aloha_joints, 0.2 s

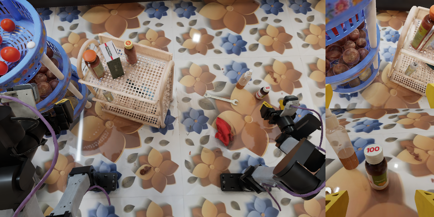R joints -43 86 20 34 -46 -19, 315 -438 87, 92 14 -36, 11 -99 -8, 67. L joints 8 54 102 -82 1 -1, 179 333 424, 83 10 -56, 13 -99 2, 93. Camera -26 23 987, 33 0 -94, 0 -100 0
[0.139, 0.938, 1.781, -1.433, 0.014, -0.012, 1.00, -0.743, 1.508, 0.357, 0.602, -0.811, -0.331, 0.72]

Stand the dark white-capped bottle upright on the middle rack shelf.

[0.139, 0.938, 1.781, -1.433, 0.014, -0.012, 1.00, -0.738, 1.501, 0.381, 0.692, -0.894, -0.332, 0.72]
